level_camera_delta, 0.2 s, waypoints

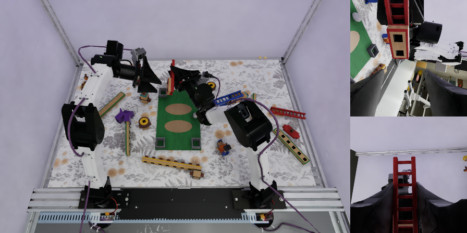R -18 717 652, -46 -22 86, -28 96 9, 31. L -82 697 555, 94 33 5, 34 -93 -13, 63. Camera 944, -1 86 51, 100 1 0

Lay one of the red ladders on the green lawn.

R497485497505497505469 L500500500500500500501
